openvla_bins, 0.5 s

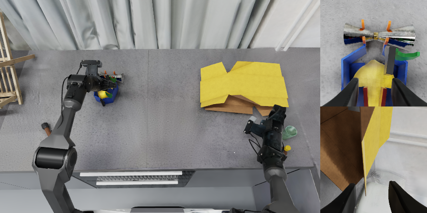R 437 19 818, 41 -64 65, 0 -71 -70, 37. L -251 -97 931, 7 -9 99, 100 7 -6, 34. Camera 864, 0 -47 -88

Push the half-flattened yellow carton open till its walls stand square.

128 128 129 128 128 128 92 128 128 128 128 128 127 91
